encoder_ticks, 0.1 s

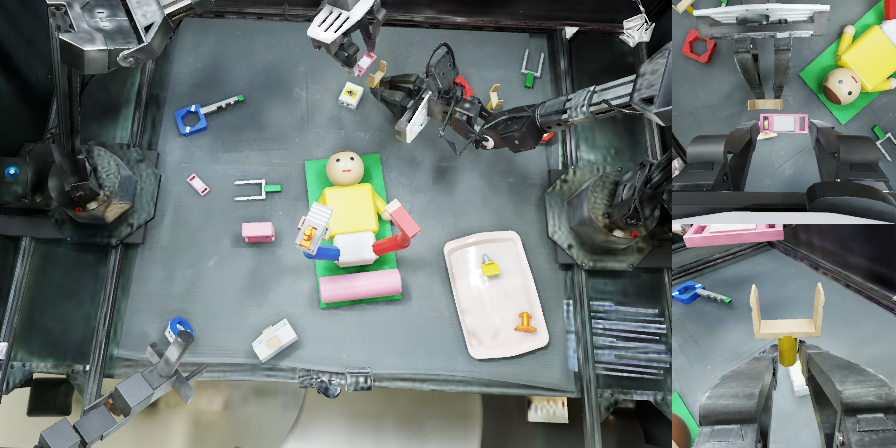R joints -20 9 50 15 -48 -2, 190 -37 128, 50 84 -21, 85 -52 -9, 11. L joints 29 25 -32 -13 89 -121, 192 -2 209, -15 -20 -97, -85 53 3, 46. Camera -292 25 909, 28 0 -96, 5 -100 1
1817,2155,2613,2220,1498,2024,11,2375,2337,1686,1897,3060,671,46

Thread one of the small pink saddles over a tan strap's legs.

1825,2177,2580,2232,1505,1991,0,2380,2315,1701,1898,3044,657,0
